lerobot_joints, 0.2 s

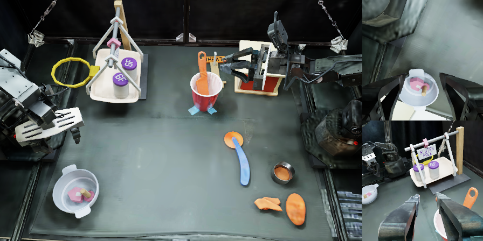R joints -14 -31 60 3 -23 9, 89 -106 260, 25 96 -14, 94 -28 -20, 22. L joints -31 -32 49 0 72 -148, -94 318 127, 0 1 -100, 43 -90 -1, 58. Camera -427 -3 812, 52 1 -85, 3 -100 0
{"right_j1.pos": -14.0, "right_j2.pos": -30.9, "right_j3.pos": 60.5, "right_j4.pos": 3.4, "right_j5.pos": -22.6, "right_j6.pos": 8.9, "right_grip.pos": 36, "left_j1.pos": -31.4, "left_j2.pos": -31.8, "left_j3.pos": 49.4, "left_j4.pos": 0.5, "left_j5.pos": 71.5, "left_j6.pos": -147.6, "left_grip.pos": 93}

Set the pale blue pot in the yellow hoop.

{"right_j1.pos": -14.0, "right_j2.pos": -30.9, "right_j3.pos": 60.5, "right_j4.pos": 3.4, "right_j5.pos": -22.6, "right_j6.pos": 8.9, "right_grip.pos": 36, "left_j1.pos": -34.6, "left_j2.pos": -30.4, "left_j3.pos": 49.9, "left_j4.pos": 0.1, "left_j5.pos": 69.3, "left_j6.pos": -151.5, "left_grip.pos": 93}
